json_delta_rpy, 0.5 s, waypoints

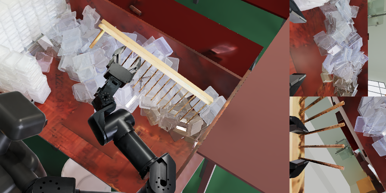R 533 -21 483, 95 31 7, -30 83 48, 61. L 248 233 152, 94 -14 -31, -15 -99 -1, 107. Camera -42 -631 1457, 41 38 -83, 69 -73 0

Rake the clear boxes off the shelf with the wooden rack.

{"right": {"position": {"x": -84.6, "y": 41.4, "z": -112.6}, "rotation": {"roll": -18.9, "pitch": 21.5, "yaw": -4.5}, "grip": 0.18}}
